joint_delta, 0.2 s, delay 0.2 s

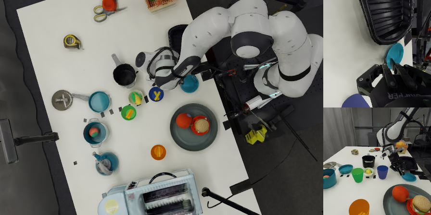R joints -45 42 23 -112 -10 117 -75, 411 -147 20, -49 31 -82, -72 40 58, 18. Camera 586 53 1369, -3 -8 -100, -95 32 0

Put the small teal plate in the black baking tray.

R503482495471486526512500
